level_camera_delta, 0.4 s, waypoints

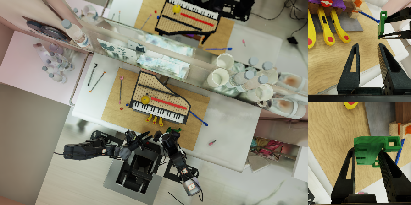R 101 1126 -109, 1 89 46, 46 -41 79, 30. L -27 1109 -122, 84 24 49, 52 -59 -61, 24. Camera 1296, 0 100 6, 100 0 0

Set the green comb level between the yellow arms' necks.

R458501502501498505489 L499499499500500499499
